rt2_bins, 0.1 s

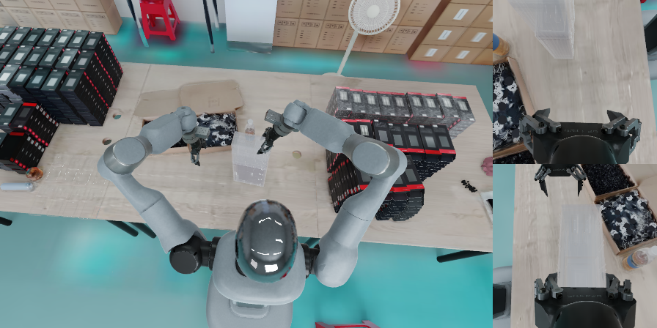R 509 18 378, 6 42 -90, 99 -15 0, 74. L 495 295 258, -1 -13 -99, -99 14 -1, 102. Camera -124 40 1395, 47 3 -88, 8 -100 1

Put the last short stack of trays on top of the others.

0 128 128 126 128 128 128 169 128 128 128 128 128 128 1
